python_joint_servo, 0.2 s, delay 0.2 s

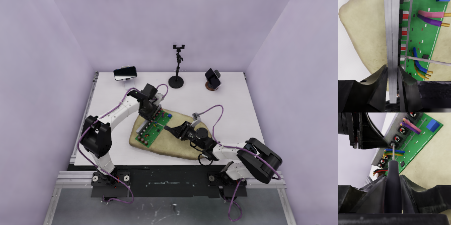R joints 45 79 16 52 -2 57, 233 -18 125, 67 72 -19, 28 -48 -83, 24. L joints -31 102 82 -53 0 2, 312 118 111, 26 -15 -95, -55 -84 -1, 17. Camera -157 3 970, 51 0 -86, 0 -100 0
right.servo_j([0.789, 1.386, 0.277, 0.916, -0.043, 1.003])
right.gripper.move(0.024)
left.servo_j([-0.545, 1.781, 1.433, -0.922, 0.007, 0.039])
left.gripper.move(0.017)

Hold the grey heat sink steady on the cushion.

right.servo_j([0.763, 1.341, 0.233, 0.919, -0.084, 0.984])
right.gripper.move(0.000)
left.servo_j([-0.558, 1.820, 1.407, -0.968, 0.032, 0.031])
left.gripper.move(0.000)
